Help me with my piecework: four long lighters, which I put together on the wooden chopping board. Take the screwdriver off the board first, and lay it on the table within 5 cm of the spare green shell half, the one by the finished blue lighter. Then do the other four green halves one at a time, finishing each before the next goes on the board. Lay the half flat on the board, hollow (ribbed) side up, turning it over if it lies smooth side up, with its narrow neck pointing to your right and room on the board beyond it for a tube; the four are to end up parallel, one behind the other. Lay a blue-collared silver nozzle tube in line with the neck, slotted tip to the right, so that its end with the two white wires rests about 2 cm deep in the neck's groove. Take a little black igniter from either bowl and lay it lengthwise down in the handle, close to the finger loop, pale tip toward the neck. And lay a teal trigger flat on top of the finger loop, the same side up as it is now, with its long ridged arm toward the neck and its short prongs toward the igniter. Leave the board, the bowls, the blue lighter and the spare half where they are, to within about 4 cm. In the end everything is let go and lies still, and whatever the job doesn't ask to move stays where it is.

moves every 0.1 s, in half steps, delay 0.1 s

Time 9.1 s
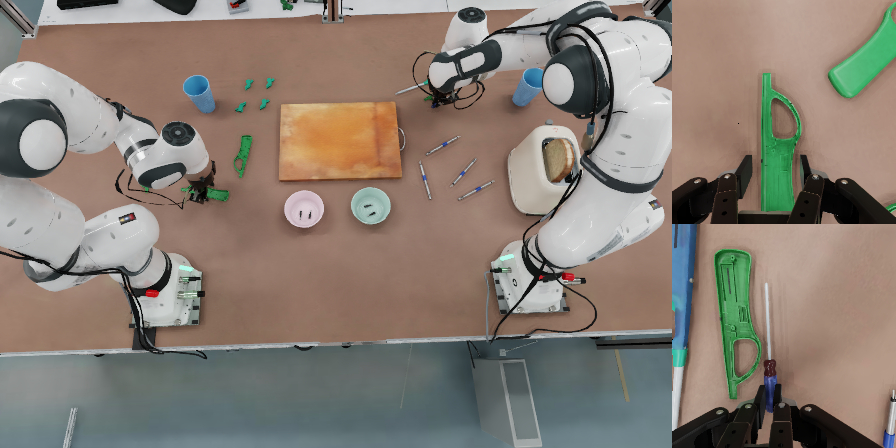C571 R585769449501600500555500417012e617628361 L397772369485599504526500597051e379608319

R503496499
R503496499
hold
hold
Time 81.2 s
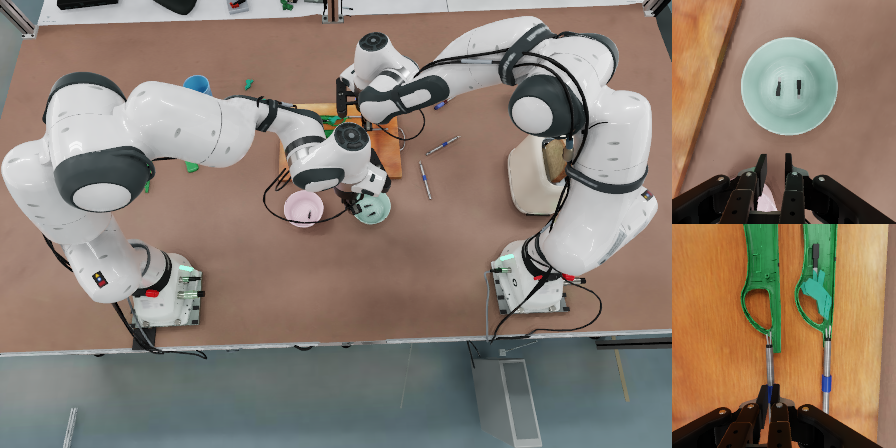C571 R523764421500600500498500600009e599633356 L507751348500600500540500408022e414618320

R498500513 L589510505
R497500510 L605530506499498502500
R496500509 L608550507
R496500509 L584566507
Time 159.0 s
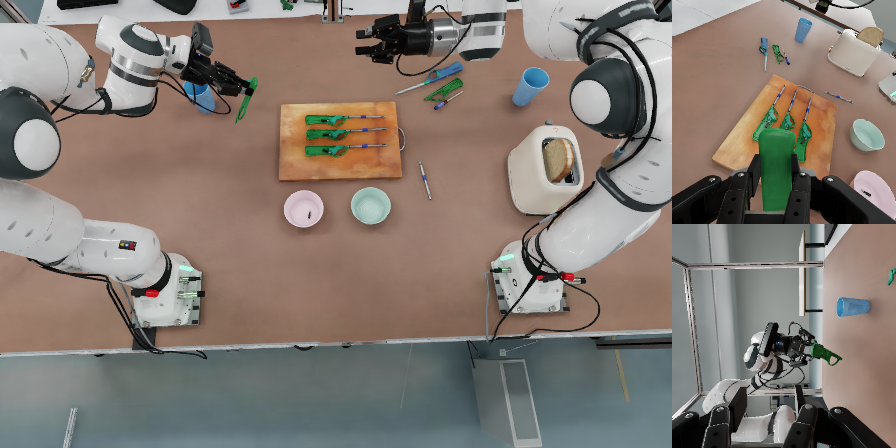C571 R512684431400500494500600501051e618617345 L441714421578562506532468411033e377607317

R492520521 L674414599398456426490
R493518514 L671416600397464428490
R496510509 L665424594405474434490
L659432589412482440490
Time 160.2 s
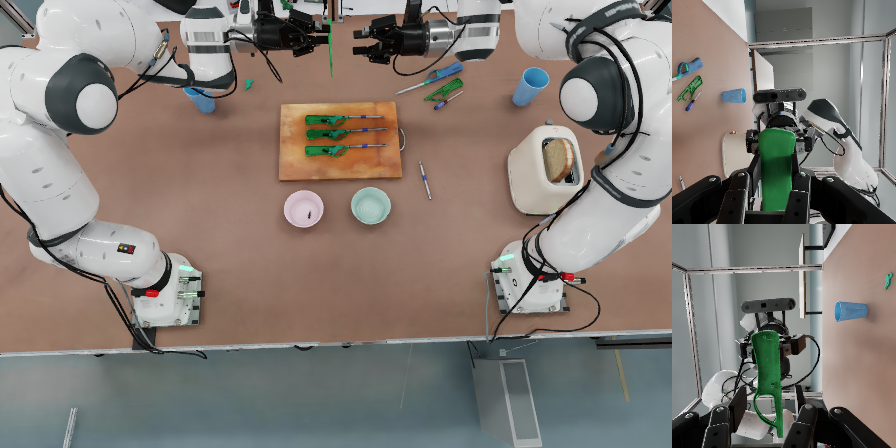C571 R511687435400500495500600500051e616619348 L497686440600504503504400495033e387620346

R504496496 L521506538491494491490
R504496496 L520506535491494491490
R503498495 L519506534491494491490
R503500495 L519506534492496494490
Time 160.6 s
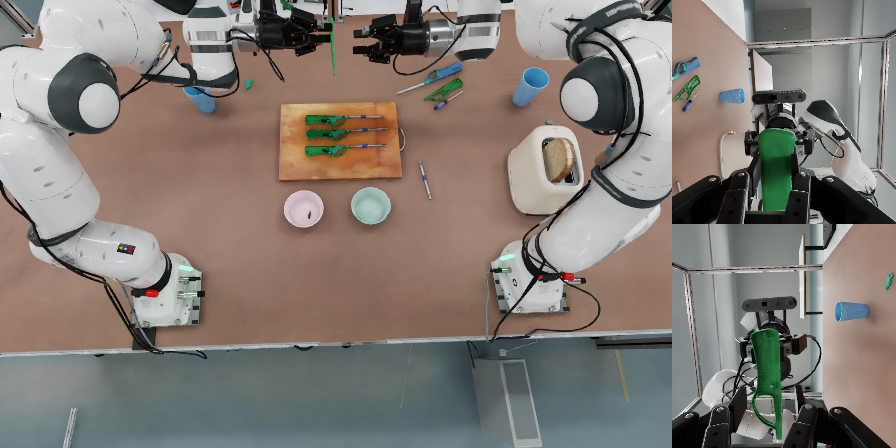C571 R511686435400500495500600500051e617619348 L498685441600503503503400497033e388621347

R503502495 L519508530494496495490
L515508523496498496490
L509506513
L504504506
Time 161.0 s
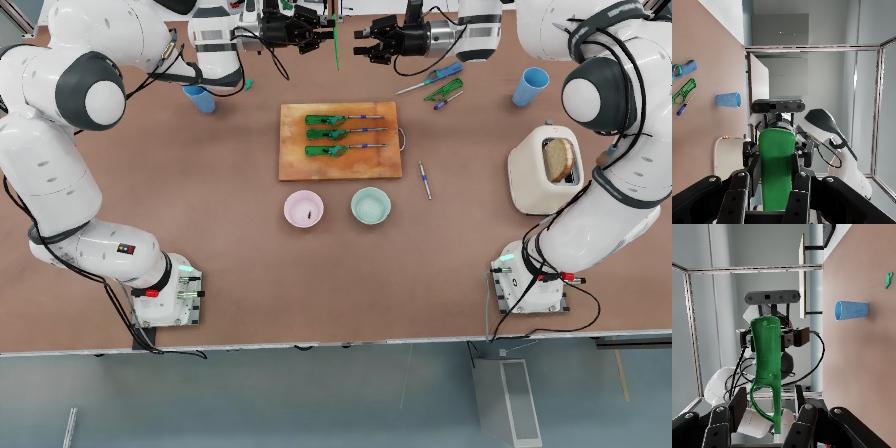C571 R511686434400500495500600500051e617618347 L500686444600500505500400499033e388623349

hold
L497494496
L496494494
L496496491
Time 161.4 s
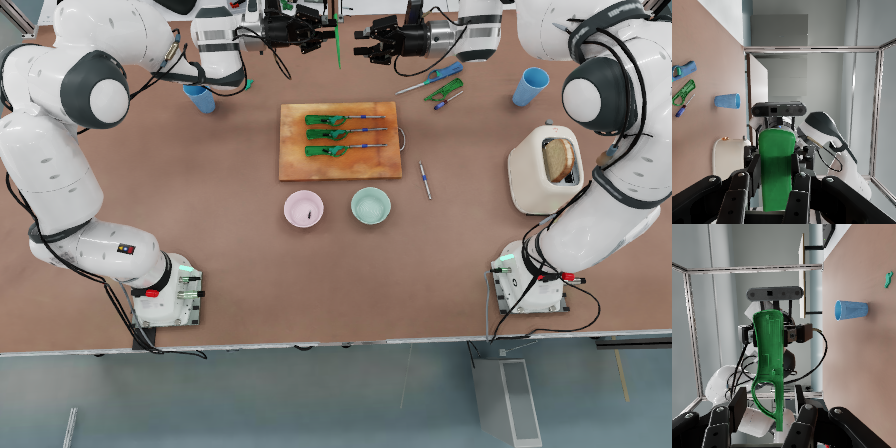C571 R511687434400500495500600499051e617618347 L501687446600499505499400500033e389625351

L496496491
L496496491
L496496491
L496496491
L496498491
L496500491
L496502491
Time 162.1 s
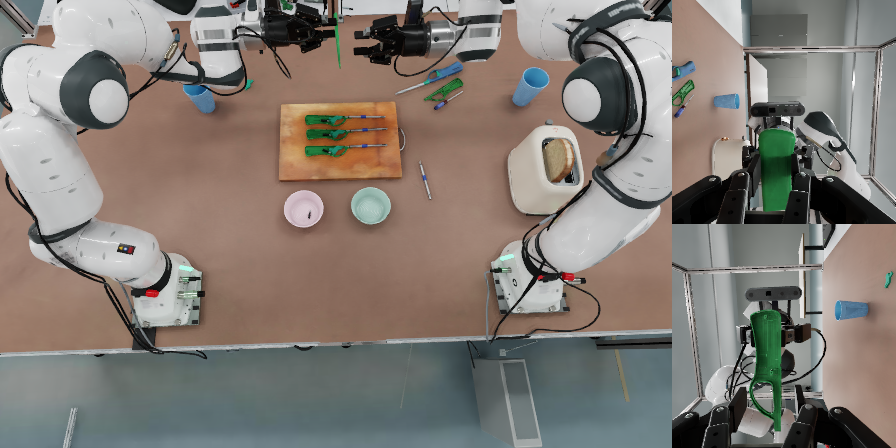C571 R511686434400500495500600499051e617618347 L501686446600499505499400499033e389625351

L496502494
L497502496
hold
hold
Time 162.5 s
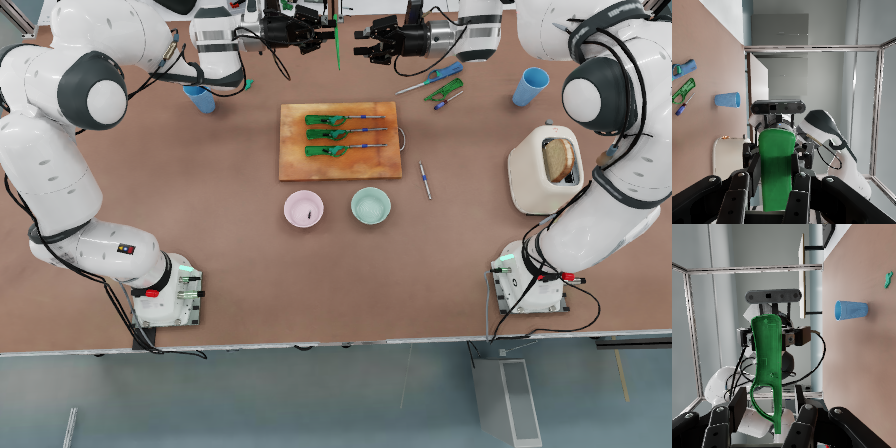C571 R511687434400500495500600499051e617618347 L501686445600500505500400500033e389624350

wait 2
R485492508498502499500
R471486517
R453482517496500498500
R442482518
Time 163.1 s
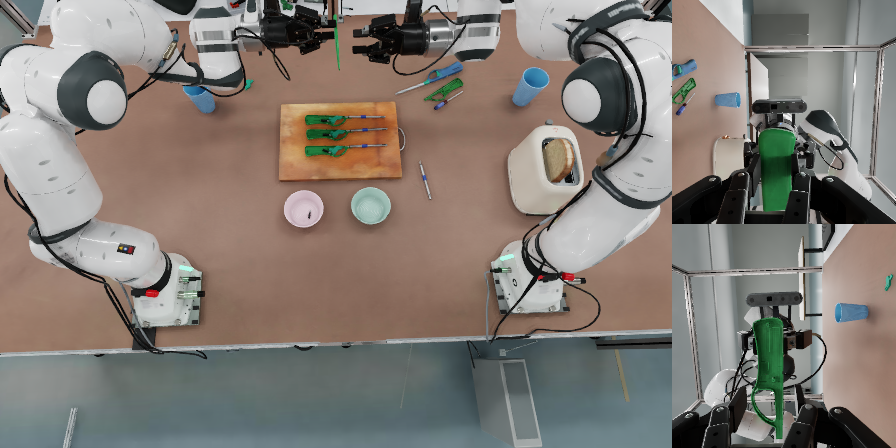C571 R510686435400500496500600499051e616618347 L501687445600500505500400500033e389624350

R444490514
R451500513
R467510512
R479516514
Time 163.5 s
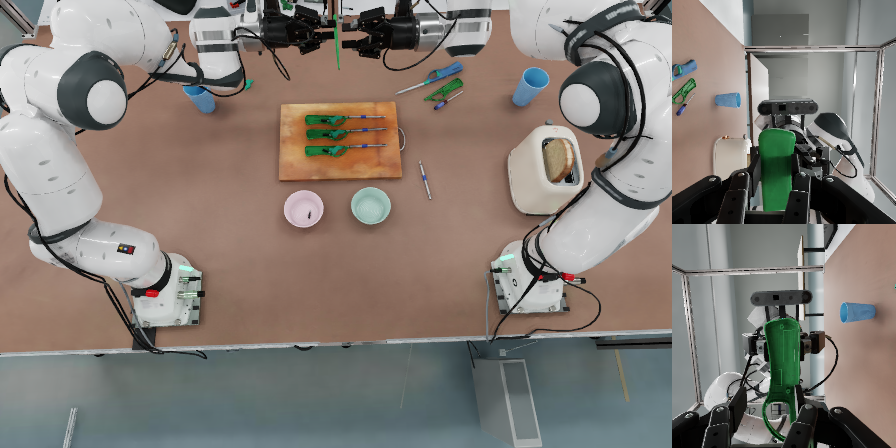C571 R503682435400501496501600499051e615618346 L500687445600500505500400500033e389624350

R489518517
R492516516
R492514516
R493512514
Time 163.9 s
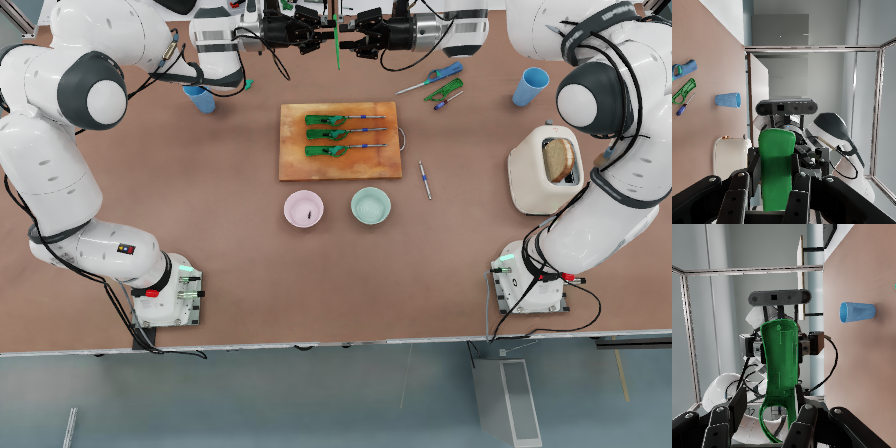C571 R502683435400501496501600499051e614619347 L500687445600500505500400500033e389624350

R495508511
R497502505
R502498501499500502460
R504494497499500502460
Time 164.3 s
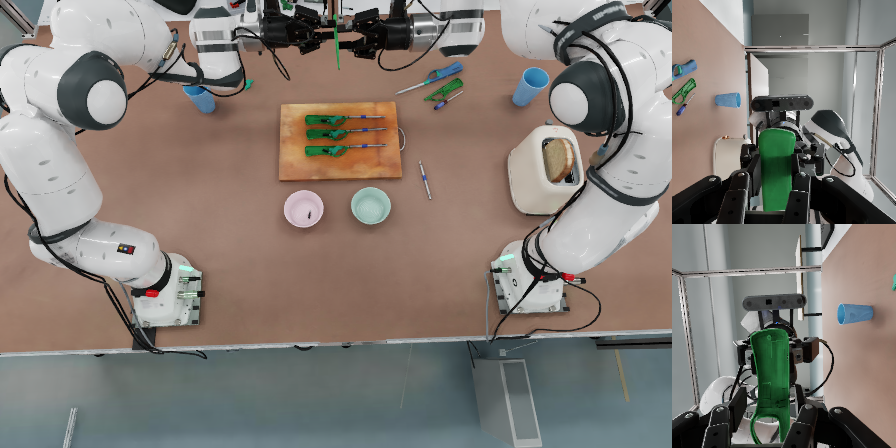C571 R500685437400501496501600498050e613621349 L500687445600500505500400500033e389624350

R504492496499500502460
R504492496499500502466
R504492496499500502467
R504492496499500502467
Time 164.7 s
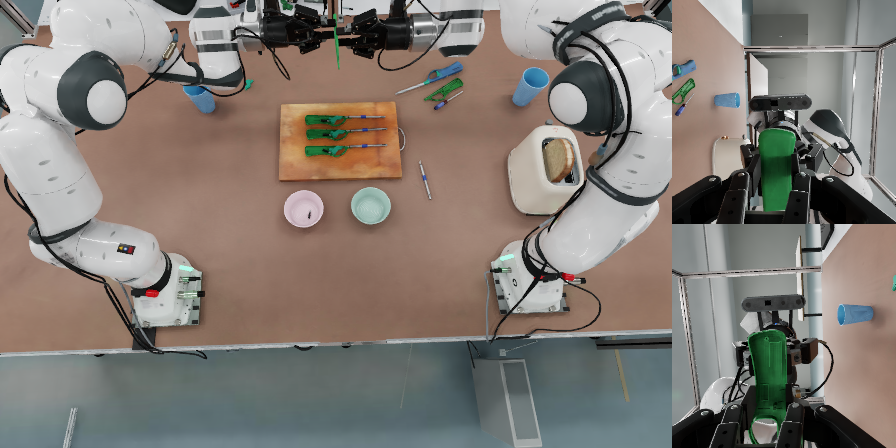C571 R500685438400501496501600498032e613621349 L500686445600500505500400500033e389624350

R504492496499500502467
R504492496
R504492496
R504494496
R503494495
R503494495 L499504502
R503494495 L499504502
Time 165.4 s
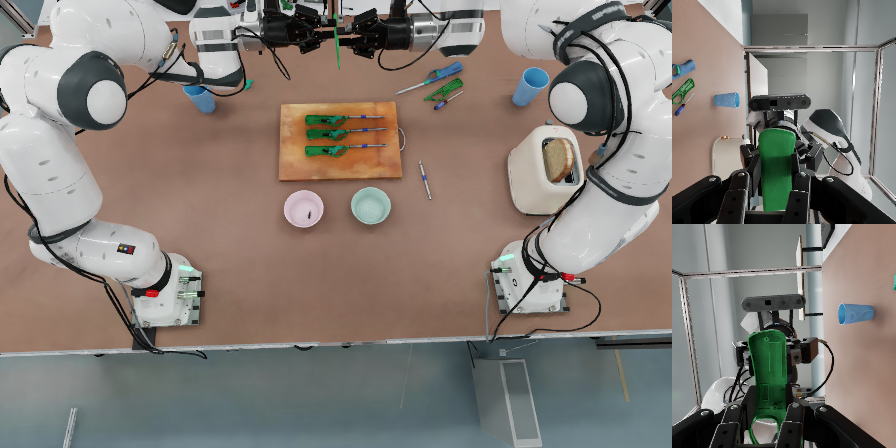C571 R501685438400500496500600497032e613621349 L501686445600500505500400500033e389624350

R503494495 L499504502
R503494495 L499504502
R502494496 L499504502
R502496496 L498504504
R501496498 L498504504
R499496497 L496506504
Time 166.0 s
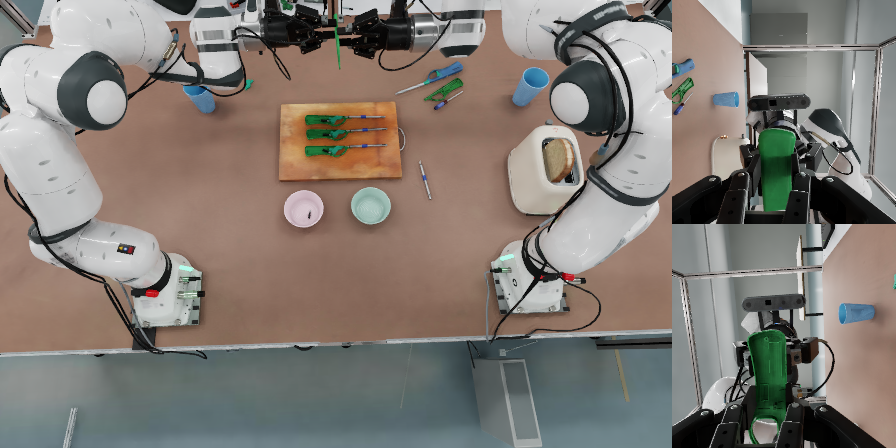C571 R501684437400500496500600497032e613621349 L501686444600499505499400500033e389624350

L496506504
L496506504
L496508504
L495508506499498502525
L495508506499498502525
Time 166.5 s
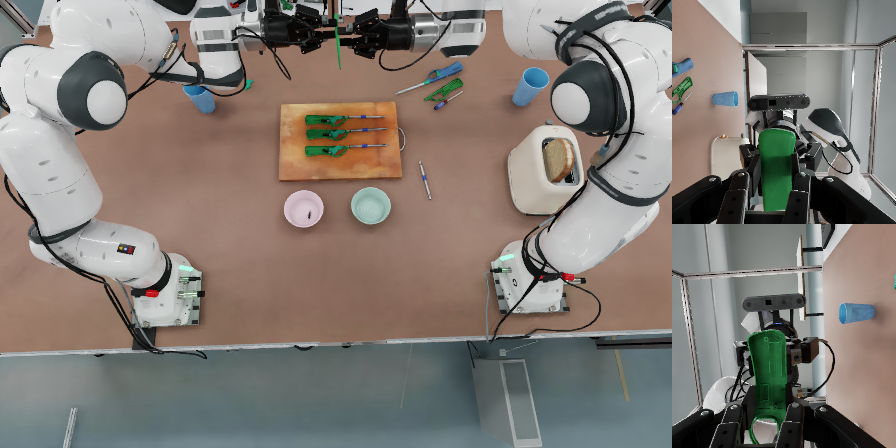C571 R501684437400500496500600497032e613621349 L501685444600499504499400500033e389624350

L495508506499498502525
R499506502 L496508504499498502516
R502516505 L479506501
R502522505 L462504496
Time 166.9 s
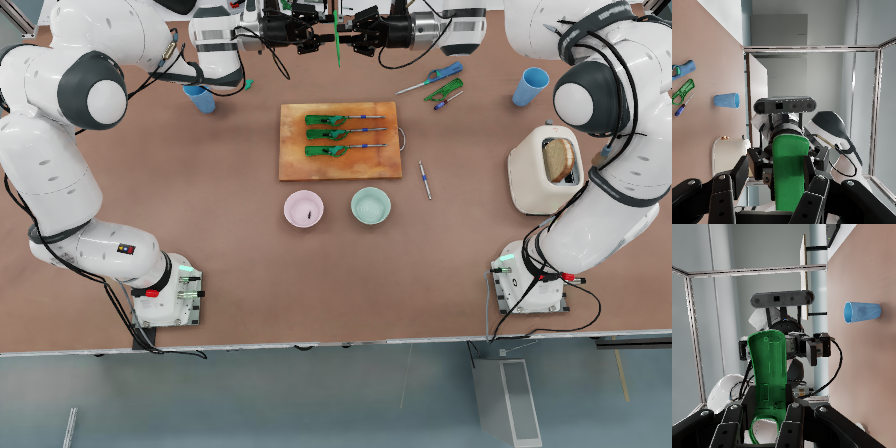C571 R501681436400499496499600497032e614620348 L500686445600500505500400500058e388624350

R498532499507500490490 L428510497501500507500
R497540492513500484490 L397514495503502513500
R492560476529498470490 L374540501504504531476
R486578457542494456490 L360562508504506549476
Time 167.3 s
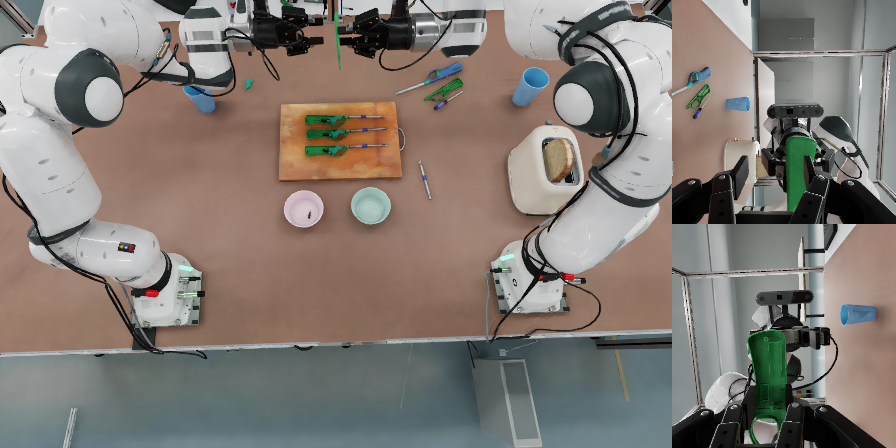C571 R501684436400501497501600500032e613620347 L490692448600505507505400499057e386624350

R481600432561486441490 L361586517502504568478
R478610415574480430490 L369600528502502580495
R479620404580470422490 L381608536504502585500
R480624402583462419490 L390610545504504585500
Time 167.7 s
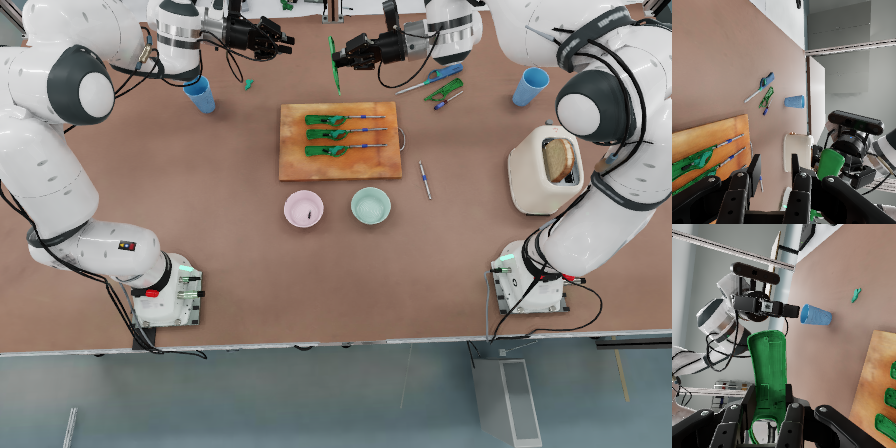C571 R498699428405530496528592528032e612618343 L467709452592539504539408496034e383622349

R483626404581452420490 L394614550503504587500
R485630410576446420490 L395620557503506587500
R486632417569438421490 L396630564503506587500
R483634422563434420490 L396636569502506584500
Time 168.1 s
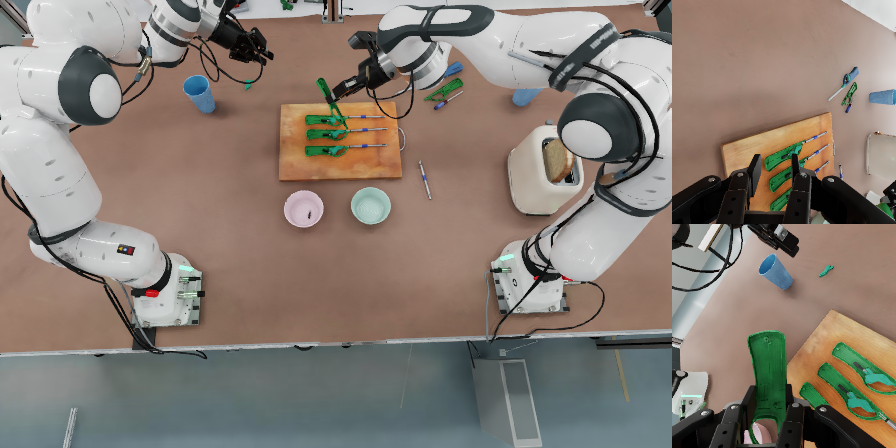C571 R495718411428569495548556568032e607617335 L447728457564577502576436491034e386624350

R480636429553430421490 L404634570502506580500
R475642438548428423490 L410630567501506574500
R472640453538430429490 L424616562501506565500
R467636463529434434490 L433602558500504558500
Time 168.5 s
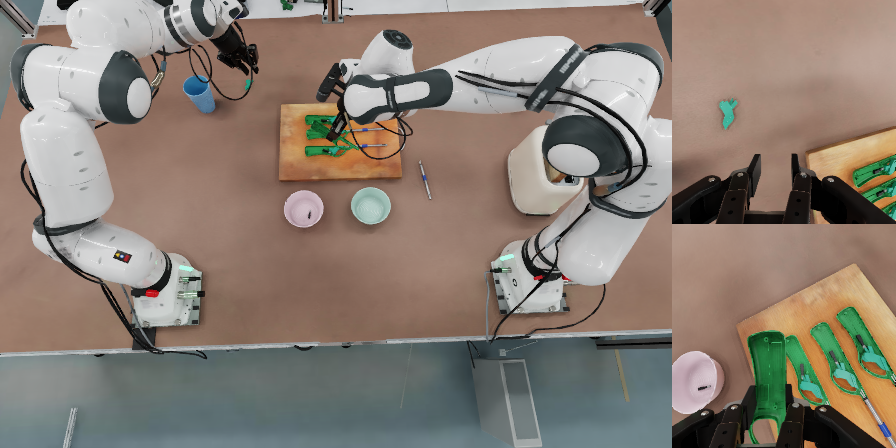C571 R495737395463593495532518593032e598620332 L430748464528596500595472487034e393632357

R468624479523444442490 L448586550501502547500
R470616494517452448490 L459572542501502538500
R471604508514466462490 L477554529501500525500
R475594519511476474490 L487538521501498516500
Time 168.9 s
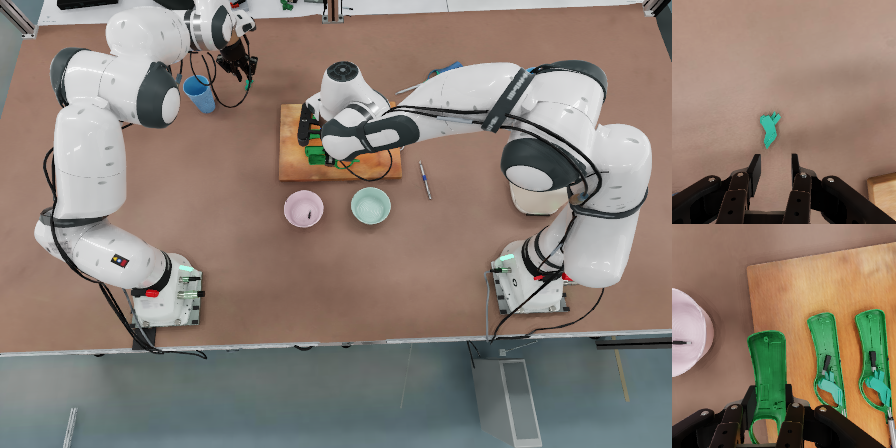C571 R494754385491599495506505600032e586629331 L421763469505600500598495483034e400643364

R480574526511486483490 L495518515500496509500
R486556529510490489490 L498502513501496507500
R487534527510492494490 L501492512502496505500
R487516527509494496490 L502490510502496505500
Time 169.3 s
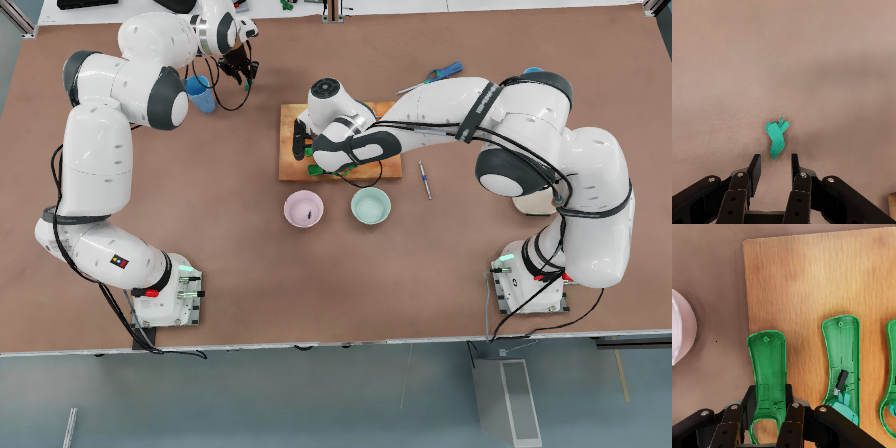C571 R493765385498600496501504600032e579636333 L420767470502600499598498483034e401647366

R485508526509494496490 L503490508502496505500
R485506526509494496490 L502492505500496504500
R487508525509494496490 L503494504
R488508523509494496490 L502496501
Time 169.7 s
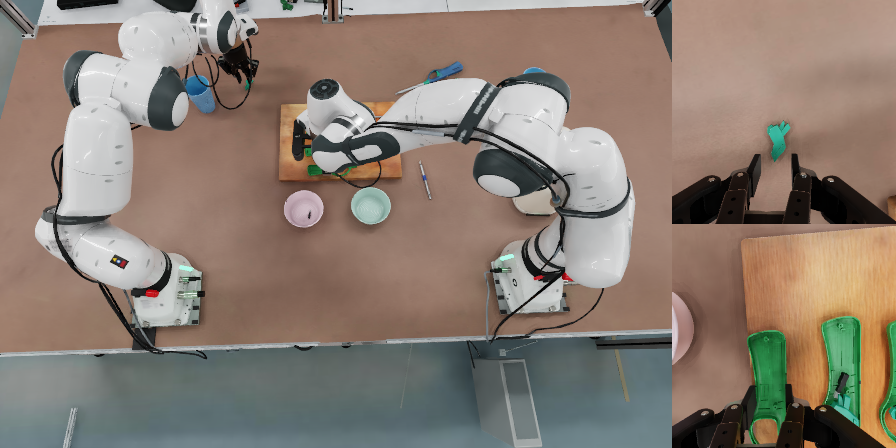C571 R492766385498600496501504600032e578637333 L420766472501600500599499484034e401647366

R490510520507494495490
R492510512506496496490
R493508505
R497502501
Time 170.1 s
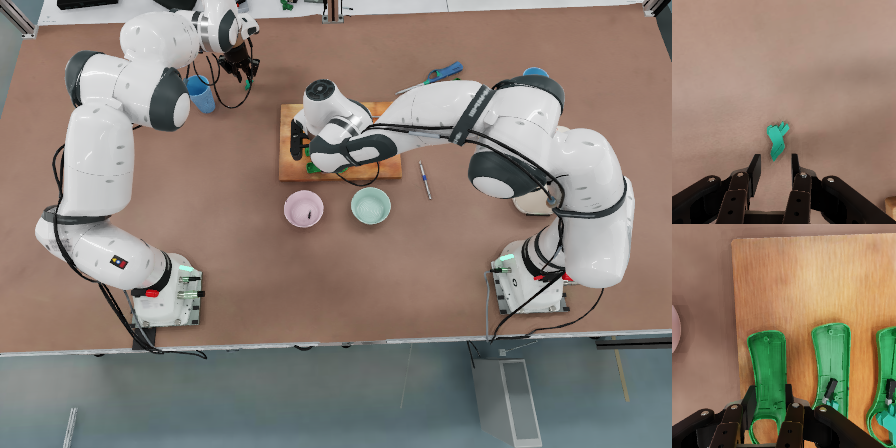C571 R491767388500600499498501600032e577639333 L420766472500600500599500484034e402647366

hold
R503494499
R504494500
R504496497
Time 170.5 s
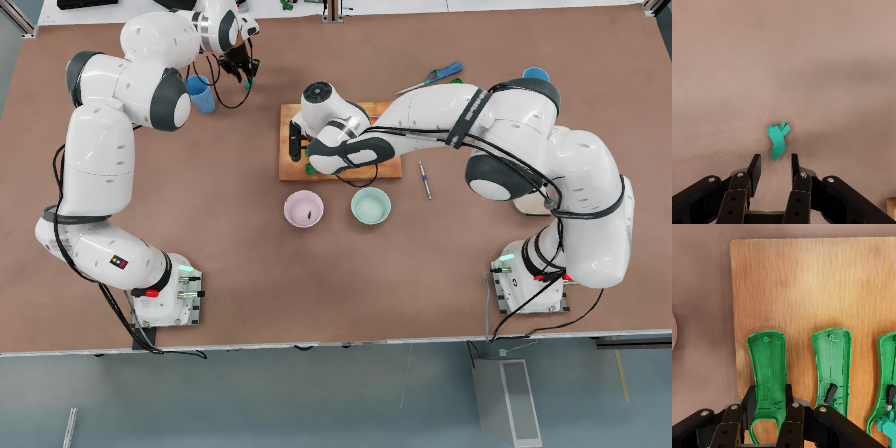C571 R490767388501600500497500600032e576640333 L420766472500600500599500484034e402647366

R504496497
R504496496
R504496496
R504496496
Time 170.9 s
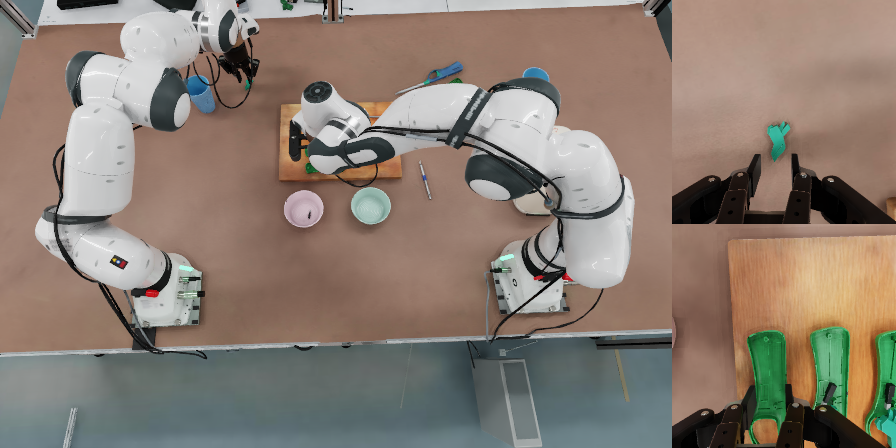C571 R491767389501600500498500600032e576640333 L420766472500600500599500484034e402647366

R504496496
R504496496
R504496496
R504496496
R504496496
R502498496
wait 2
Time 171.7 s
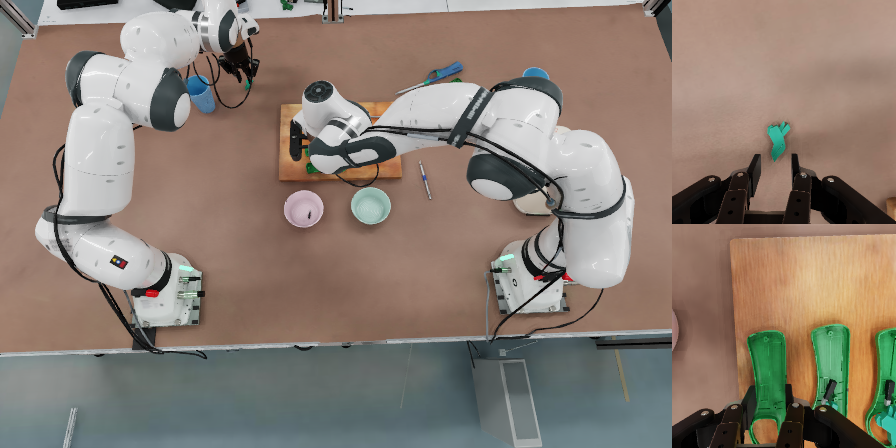C571 R491767388501600500498500600032e576639333 L420766472500600500599500484034e402647366

hold
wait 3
R498482504
R498462504
R499414502 L504480497
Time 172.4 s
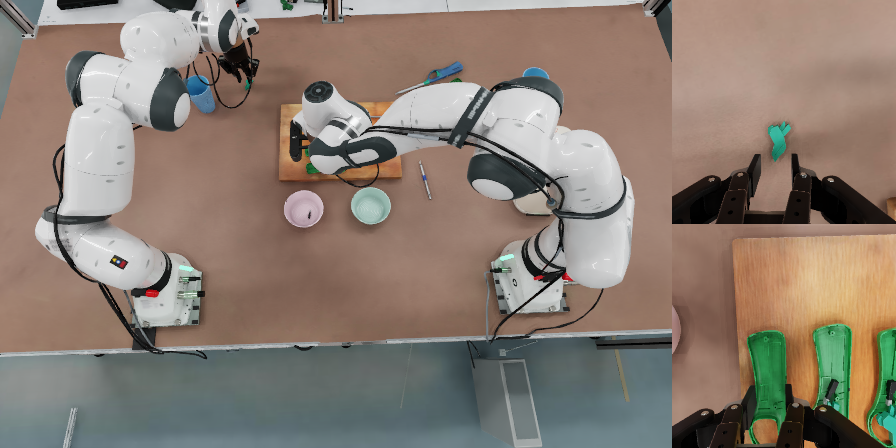C571 R491766388500600500498500600032e577638332 L420766472500600500599500485034e402647366

R504374500 L505460494500504500500
R513332500498502499490 L532434467500518500500
R520306501 L555414440500532500500
R535298502498506499490 L592418397500554500500
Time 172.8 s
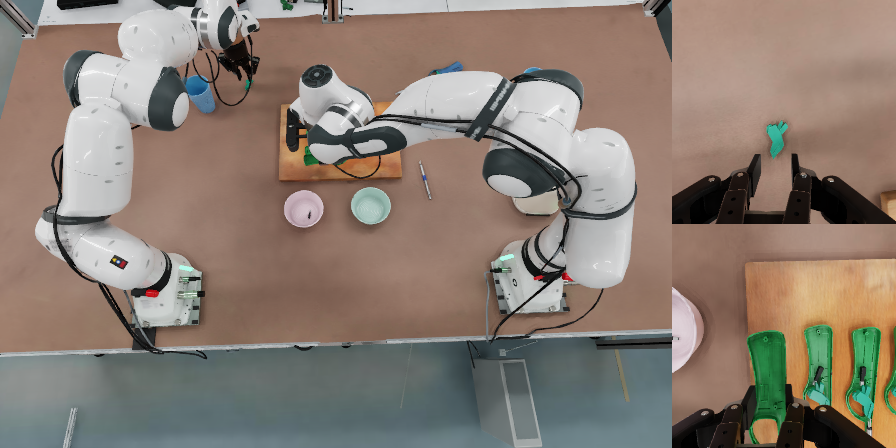C571 R490753388500600501498499600032e581633331 L421764472500600500599500483034e402646365

R548300502498506499490 L618432360500570500500
R572316503498510499490 L631458333500580500500
R592330504498512499490 L633478325500584500500
R628370504498516499490 L628492330503584499500
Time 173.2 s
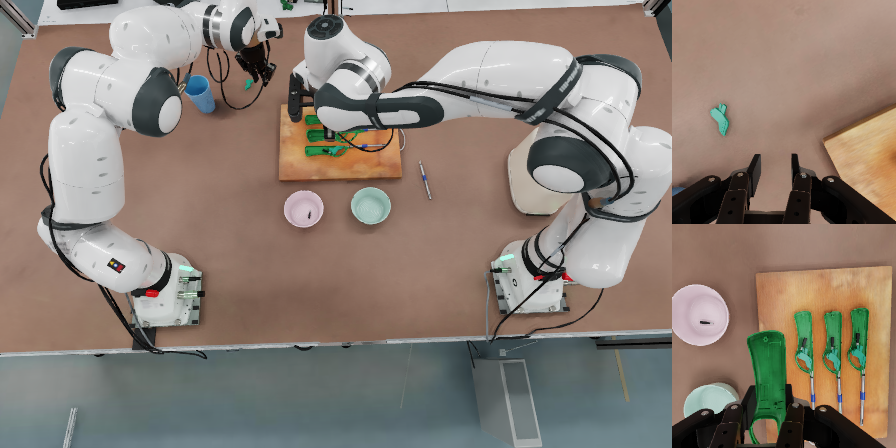C571 R497719389500600501502499600032e596620327 L441752456500600498587499451034e405635355

R658402501498518499490 L624498334503586499500
R682446498496520500490 L620500341505586498500
R696478493496522500490 L620498346505586498500
R686500491497522501490 L618500351505584498500
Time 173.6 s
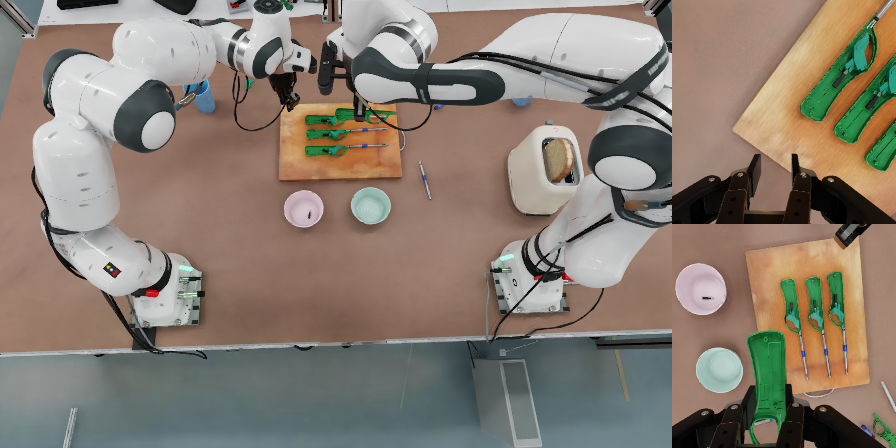C571 R515703392501600501510498599032e611611323 L460752435499600497563499422034e408628346

R666510490498520504490 L616502355504582497500
R630514491499516506490 L602514372504574497500
R602516493499512506490 L590524388504566497500
R563520496500508504490 L560544421504550497500
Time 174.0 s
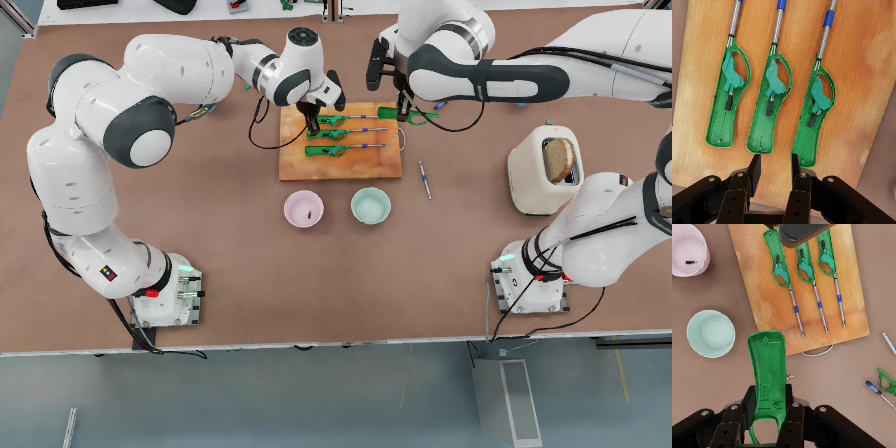C571 R545704391502600500521500598032e631606317 L482754410499600498523498403034e412625339

R532524498500506504490 L538560447504536496500
R509516500 L516564477504522496500
R496508503 L504564496504512497500
R492498507 L501548503504508497500
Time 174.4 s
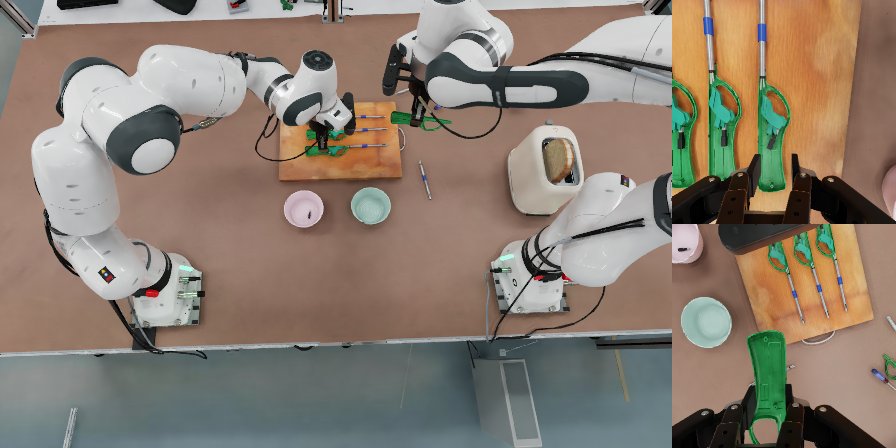C571 R552708390501600499524501597032e637605315 L488759401499600498506498400034e414626337

R491494509 L502530505504506497500
R491492509 L504516506504504497500
R494492508 L504508506504504497500
R495494506 L504508506505504498500
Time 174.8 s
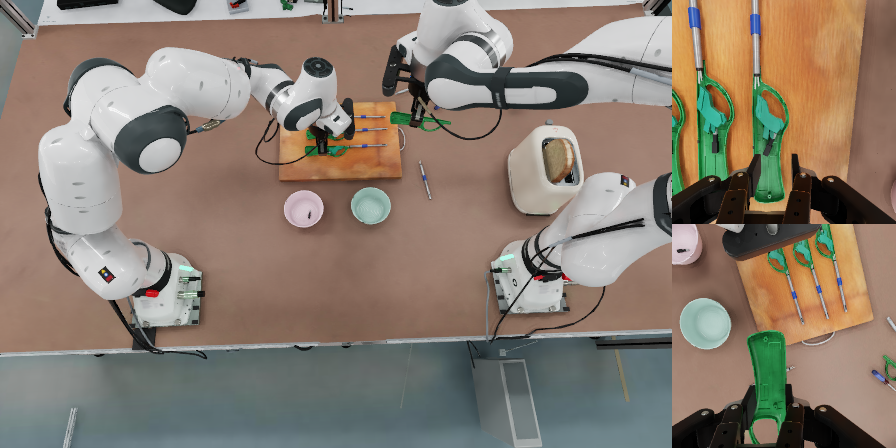C571 R551708390501600500524500597032e637605315 L488763401499600498505498400034e416628338

R496494504 L504508506505504498500
R495494502 L502508505e496502507
R496496500 L500508500e496502507
R496498498 L499508497
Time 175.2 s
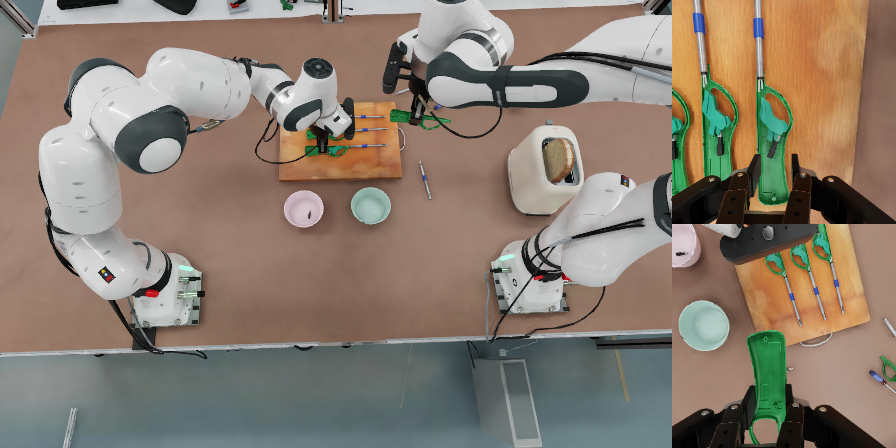C571 R551708391500600500525500597032e637605315 L489764402499600500503500400034e416628338

R497502496 L499504497
R498502495
R498502495
R500502496
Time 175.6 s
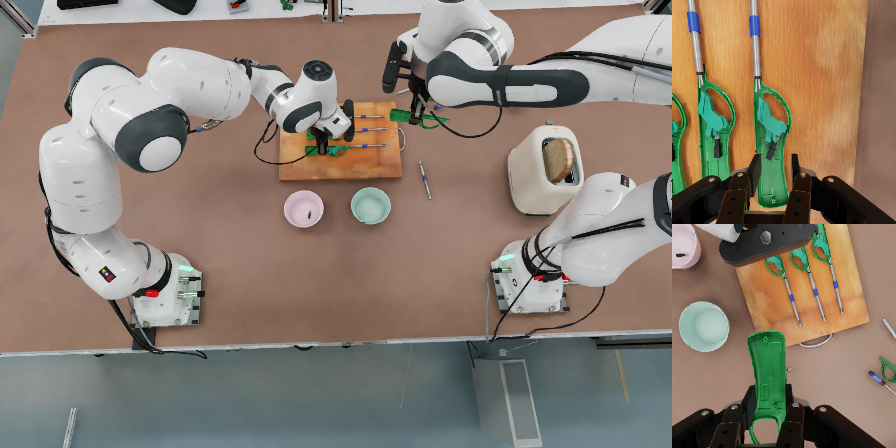C571 R551707392500600500525500597032e637605315 L489765402500600500502500400034e416628339

R500502496
hold
hold
hold
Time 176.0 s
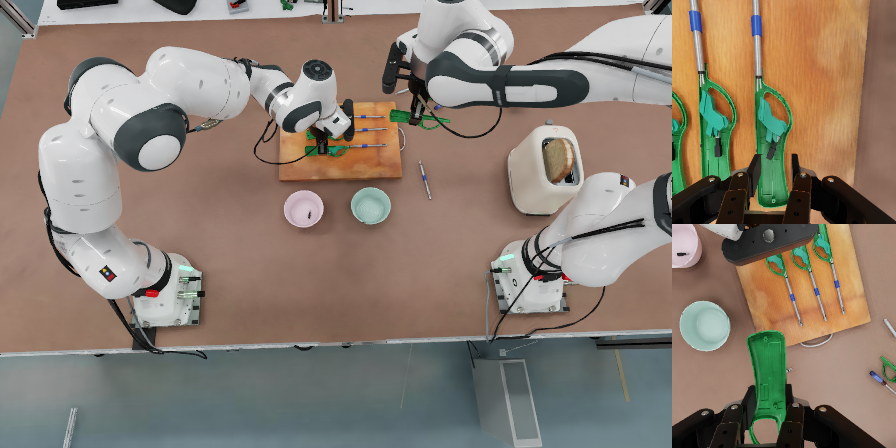C571 R551707391500600500525500597032e637605315 L489764402500600500503500400034e415628339

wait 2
L498504499
L497510496
L497514496
L498518495
L497516496
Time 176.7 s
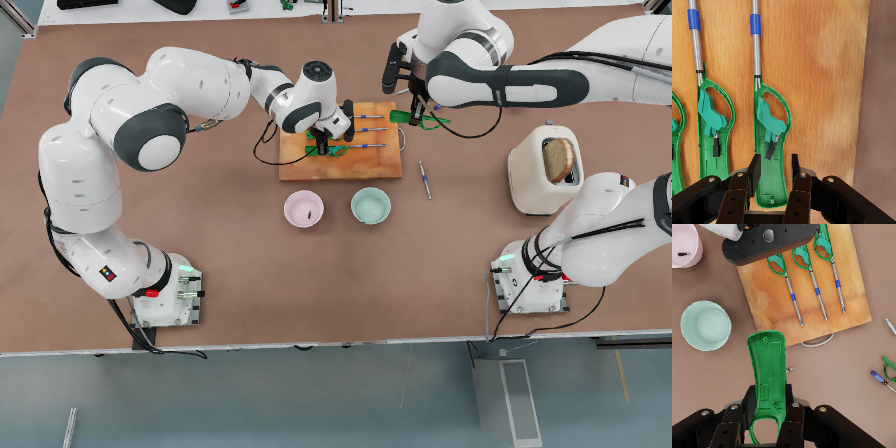C571 R551708391500600500525500597032e637605315 L488765401500600500503500400034e415628339

L499512497
L501510498
L502508501
L502506501
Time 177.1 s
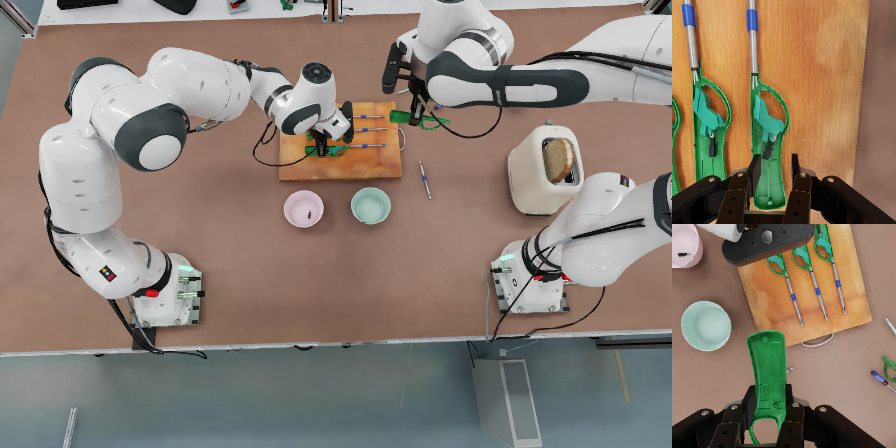C571 R551708391500600500525500597032e637605315 L488766401500600500503500400034e415629340

L502506501
L502506501
L502506501
hold
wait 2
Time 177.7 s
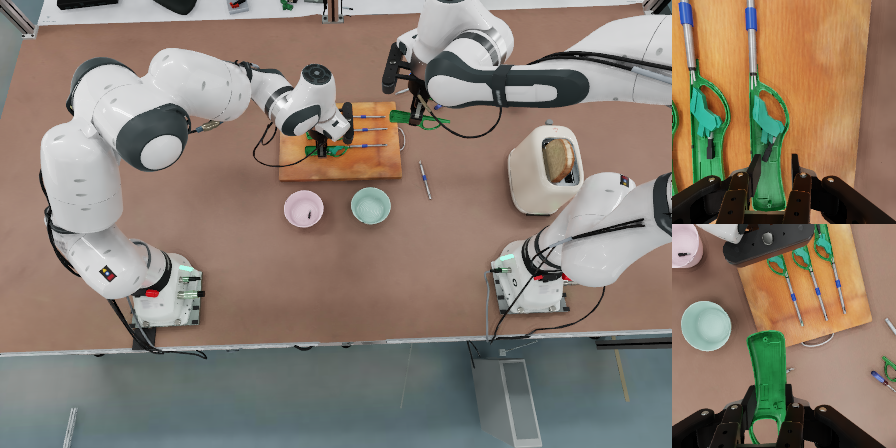C571 R551708391500600500525500597032e637605315 L488767401500600500503500400034e416629340

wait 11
L498502499
L498504499
L498506499
L498508499
L500510500
L500510500
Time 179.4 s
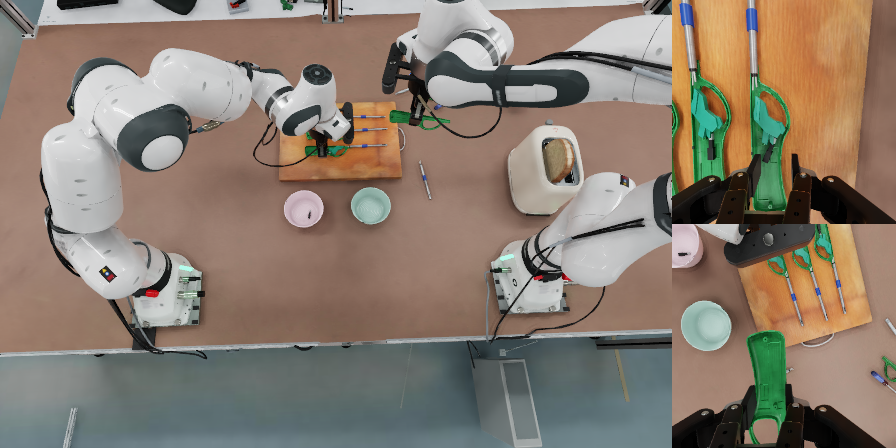C571 R551708391500600500525500597032e637606315 L488767401500600500503500400034e416629340

L500508500
L502504501
L502504501
hold
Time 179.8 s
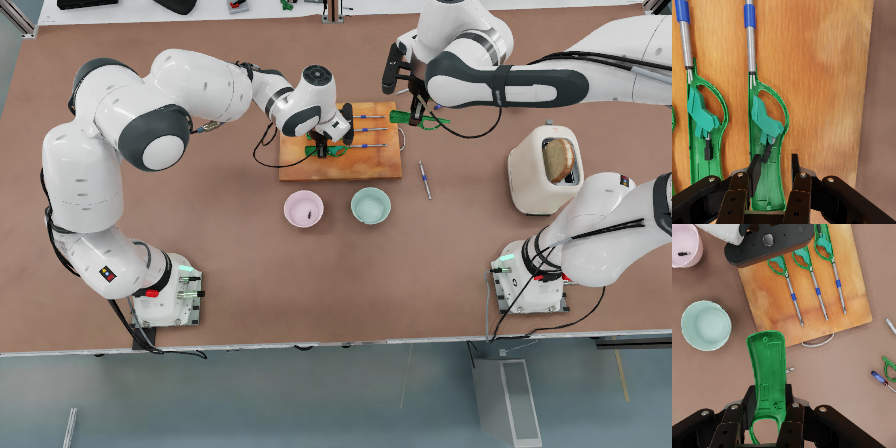C571 R551708391500600499525501597032e637606315 L488768401499600500503500400034e416629340

hold
L503502499
L504502497
L502502496
L501500494
L499500493
L499500493
